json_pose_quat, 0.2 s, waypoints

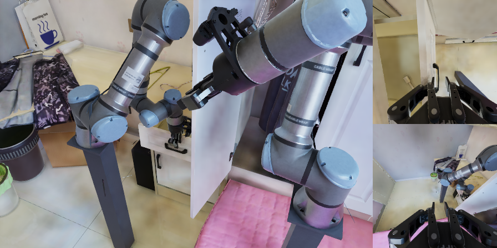R -242 -83 628, 12 70 -71, 99 -17 0, 30. L 255 182 -41, 12 0 -99, -99 0 -12, 34. Camera -686 -273 974, 70 30 -65, 40 -92 0
{"right": {"position": [-0.242, -0.083, 0.628], "rotation": [0.245, -0.706, -0.597, -0.293], "gripper": 0.030}, "left": {"position": [0.255, 0.182, -0.041], "rotation": [0.043, -0.705, 0.706, -0.039], "gripper": 0.034}}

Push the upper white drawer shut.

{"right": {"rotation": [0.247, -0.705, -0.596, -0.295]}, "left": {"position": [0.290, 0.181, -0.043], "rotation": [0.072, -0.703, 0.704, -0.073]}}
